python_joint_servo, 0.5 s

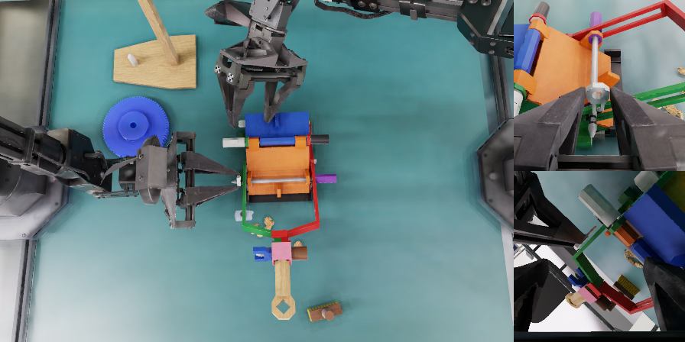R joints -27 38 -14 50 80 12, 88 34 117, -71 30 -63, 29 -70 -66, 70. L joints -3 17 64 -5 -64 5, -10 67 83, 3 -96 -27, -100 -2 -4, 16. Camera -156 -7 792, 22 4 -97, 0 -100 -5
right.servo_j([-0.479, 0.661, -0.238, 0.877, 1.401, 0.203])
right.gripper.move(0.070)
left.servo_j([-0.054, 0.298, 1.119, -0.082, -1.123, 0.084])
left.gripper.move(0.016)

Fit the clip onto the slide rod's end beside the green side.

left.servo_j([-0.045, 0.315, 1.118, -0.072, -1.140, 0.077])
left.gripper.move(0.000)
